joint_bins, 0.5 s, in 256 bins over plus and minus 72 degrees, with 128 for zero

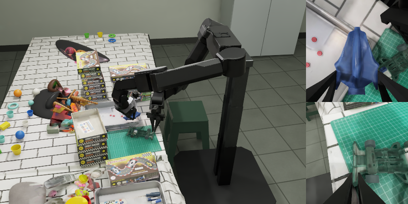R joints -26 2 49 -78 -23 27 46, 381 152 17, 20 71 -67, 96 -27 0, 9. L joints 84 -10 -115 50 -17 -62 47, 514 88 81, -27 -22 -94, -61 79 -1, 67. Camera 545 1630 1222, -9 -82 -56, -99 11 0

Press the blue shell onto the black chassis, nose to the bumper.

128 128 128 128 128 128 128 9 132 118 116 148 83 163 156 133
